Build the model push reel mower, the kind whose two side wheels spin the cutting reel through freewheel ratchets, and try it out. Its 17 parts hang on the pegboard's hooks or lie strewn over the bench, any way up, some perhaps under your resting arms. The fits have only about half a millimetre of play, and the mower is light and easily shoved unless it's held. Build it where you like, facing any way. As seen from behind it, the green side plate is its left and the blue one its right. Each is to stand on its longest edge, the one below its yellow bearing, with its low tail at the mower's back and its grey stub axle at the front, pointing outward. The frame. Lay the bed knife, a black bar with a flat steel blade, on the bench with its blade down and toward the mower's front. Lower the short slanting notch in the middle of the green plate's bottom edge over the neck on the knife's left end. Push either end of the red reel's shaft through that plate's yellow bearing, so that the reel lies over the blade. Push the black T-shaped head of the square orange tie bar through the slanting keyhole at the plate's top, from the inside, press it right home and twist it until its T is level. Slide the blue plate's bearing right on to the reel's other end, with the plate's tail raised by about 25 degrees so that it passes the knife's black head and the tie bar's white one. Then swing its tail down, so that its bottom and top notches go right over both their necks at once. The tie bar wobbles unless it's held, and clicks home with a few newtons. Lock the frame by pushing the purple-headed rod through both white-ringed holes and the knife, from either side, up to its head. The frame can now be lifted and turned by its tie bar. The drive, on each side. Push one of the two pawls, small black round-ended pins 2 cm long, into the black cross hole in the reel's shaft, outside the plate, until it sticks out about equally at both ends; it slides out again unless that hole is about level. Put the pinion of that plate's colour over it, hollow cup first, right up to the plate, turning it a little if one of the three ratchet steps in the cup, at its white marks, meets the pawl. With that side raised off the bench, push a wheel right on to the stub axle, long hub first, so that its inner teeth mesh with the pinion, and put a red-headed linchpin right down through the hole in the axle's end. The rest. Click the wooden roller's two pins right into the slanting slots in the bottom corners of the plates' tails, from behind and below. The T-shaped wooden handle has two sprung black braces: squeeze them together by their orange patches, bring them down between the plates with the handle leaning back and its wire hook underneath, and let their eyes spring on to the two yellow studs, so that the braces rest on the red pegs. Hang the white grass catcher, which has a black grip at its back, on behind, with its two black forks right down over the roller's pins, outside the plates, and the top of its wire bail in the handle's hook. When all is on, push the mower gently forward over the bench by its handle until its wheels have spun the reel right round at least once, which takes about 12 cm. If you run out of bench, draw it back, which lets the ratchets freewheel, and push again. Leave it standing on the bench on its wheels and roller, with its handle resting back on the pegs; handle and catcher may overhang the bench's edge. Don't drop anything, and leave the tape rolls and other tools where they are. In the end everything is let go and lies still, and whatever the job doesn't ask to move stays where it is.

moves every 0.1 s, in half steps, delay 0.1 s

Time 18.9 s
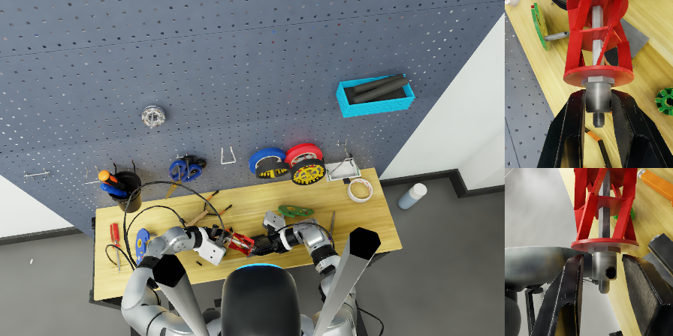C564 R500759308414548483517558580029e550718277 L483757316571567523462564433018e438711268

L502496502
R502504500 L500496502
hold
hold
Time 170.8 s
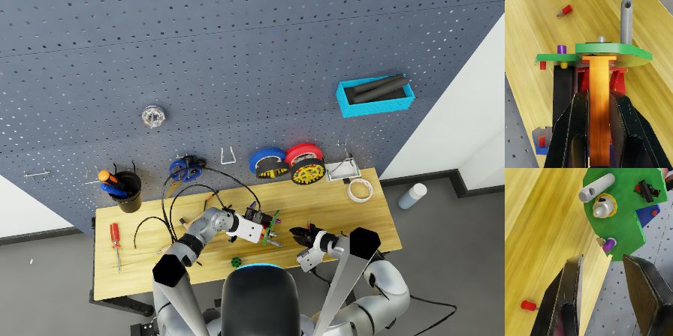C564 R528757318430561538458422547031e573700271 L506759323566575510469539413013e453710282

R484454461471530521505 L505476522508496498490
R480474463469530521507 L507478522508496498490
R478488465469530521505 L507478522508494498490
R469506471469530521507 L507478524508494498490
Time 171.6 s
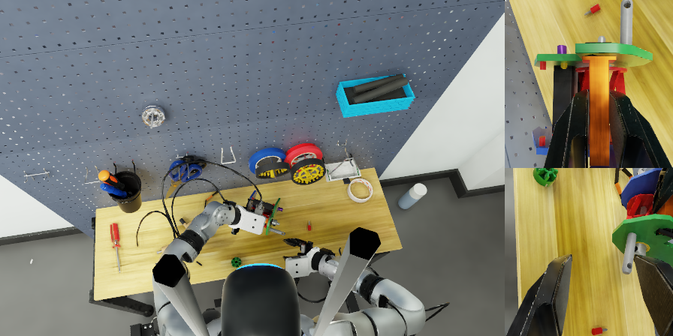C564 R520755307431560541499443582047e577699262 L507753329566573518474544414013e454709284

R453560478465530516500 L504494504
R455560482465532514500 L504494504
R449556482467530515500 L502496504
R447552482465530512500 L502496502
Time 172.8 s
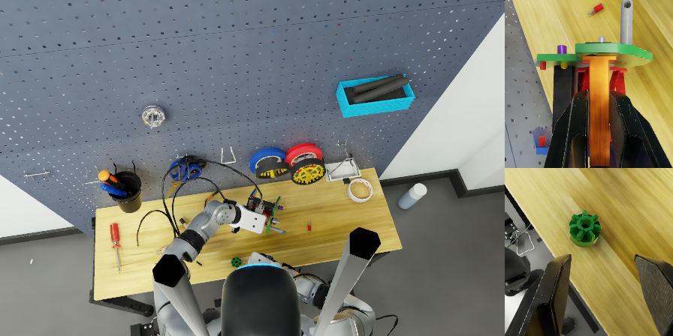C564 R496774301435565540546491588048e558721262 L507753330566573519474545415013e454708284

R480510491490508506500
R480508491492508506500
R478508489492506506500
R478506489492506504500
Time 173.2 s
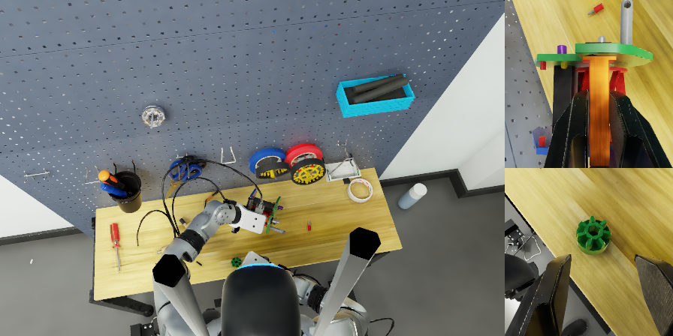C564 R493776301436565540550496586048e555723261 L507753330566573519474545415013e454708284

R478506489494506504500
R486504491496504504500
R490502492
R490498492
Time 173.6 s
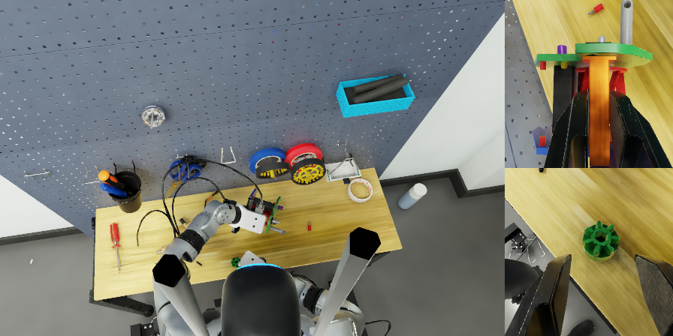C564 R491777301437566540553500585048e553724261 L507753330566573519474545415013e454708284

R490496492
R490496492
R490496492
R490496494
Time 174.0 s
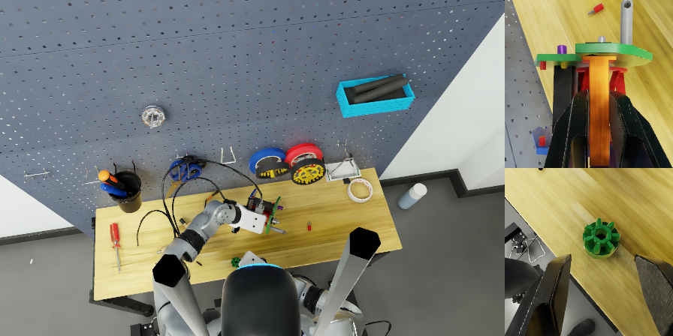C564 R491777300437566540554500584048e553724261 L507753330566573519474545415013e454708284

R492496496
R496498498
hold
hold
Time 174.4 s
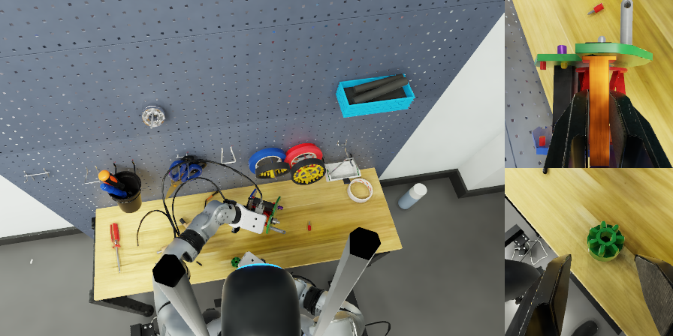C564 R491777300436565540554501584048e553724261 L507753330566573519474545415013e454708284

hold
R494508506
R489512512
R489516518502500500500
R497514514
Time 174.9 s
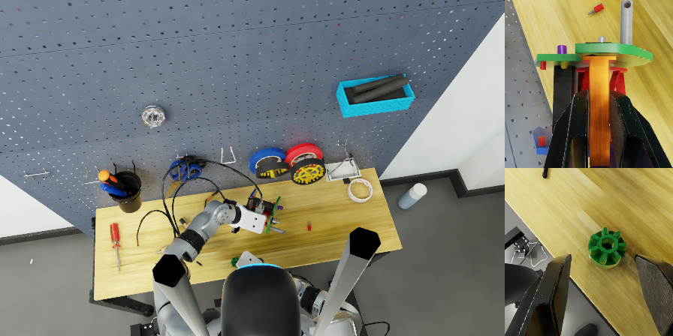C564 R489778301435565540554501584048e551724261 L507753330566573519474545415013e454708284

R496512510
R496512510
R492510510
R494514510
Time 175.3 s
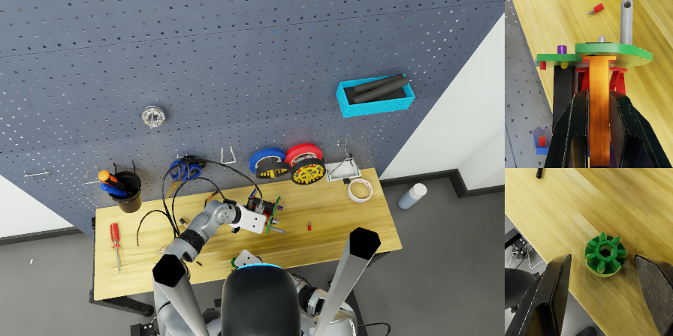C564 R487780303435564541554501584048e548725262 L507753330566573519474545415013e454708284

R498510508
R500508508
R500504506
R500504504500500498472
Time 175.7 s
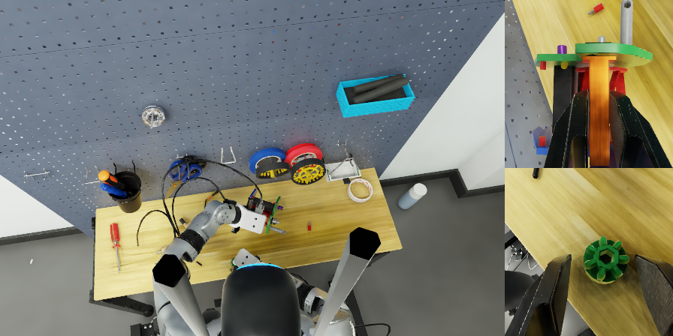C564 R487781303435565541554501584048e547725263 L507753330566573519474545415013e454708284

R500502504502500500472
R500500504502500500483
R500500504502500498489
R500500502500500498489
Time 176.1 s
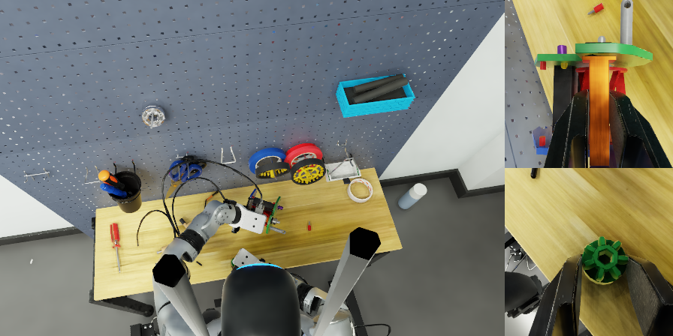C564 R486781304435564541554500584031e546725263 L507753330566573519474545415013e454708284

R500500502500498498489
hold
hold
hold
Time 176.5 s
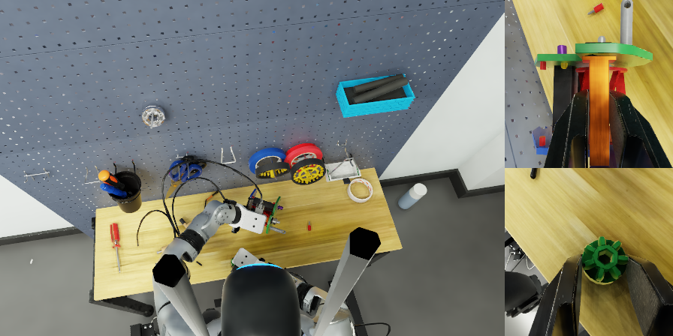C564 R486781304436565541554500584031e547725263 L507753330566573519474545415013e454708284

hold
R508478496506494498490
R516458491514488499490
R525450481524480497490
R523454473530474497490
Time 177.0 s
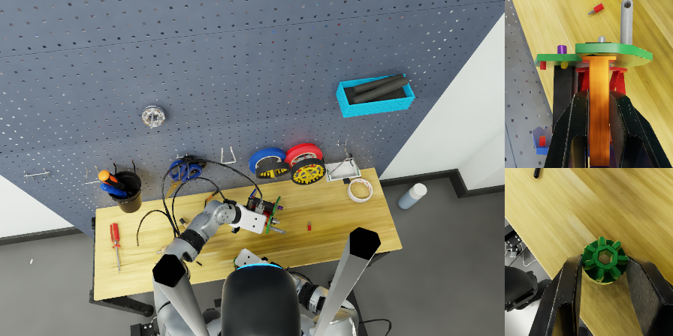C564 R489778303435564541549495587031e551724263 L507753330566573519474545415013e454708284

R523456471536470498490
R527458473538470498490
R525456473538470500490
R525460475536470498490
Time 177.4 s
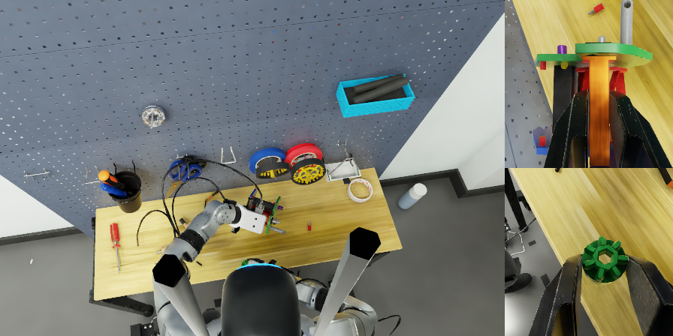C564 R495771299430558542534475591031e560720261 L507753330566573519474545415013e454708284

R531468481536470498490
R529472483536468498490
R537480488536468496490 L493504488500510502490
R538486492536470496490 L485508475500520502490
